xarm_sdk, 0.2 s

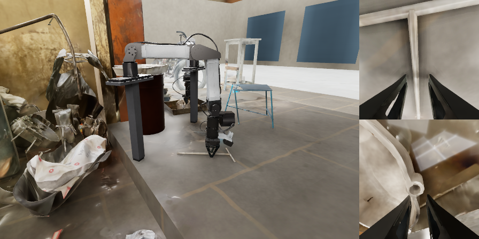R 166 -552 57, -2 2 -100, -98 -18 1, 32. L -300 105 13, 1 1 -100, -43 90 0, 42. Camera -615 963 495, 47 -82 -32, -87 -50 -2
right.set_servo_cartesian([166.1, -552.4, 56.8, 179.3, 1.2, -79.9])
right.set_gripper_position(275)
left.set_servo_cartesian([-300.4, 104.6, 13.1, 179.9, 0.5, -154.2])
left.set_gripper_position(367)

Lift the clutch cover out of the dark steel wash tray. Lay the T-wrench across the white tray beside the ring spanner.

right.set_servo_cartesian([167.5, -553.3, 56.8, 179.7, 0.6, -78.8])
right.set_gripper_position(278)
left.set_servo_cartesian([-297.3, 103.6, 11.1, 179.9, 0.4, -153.6])
left.set_gripper_position(375)
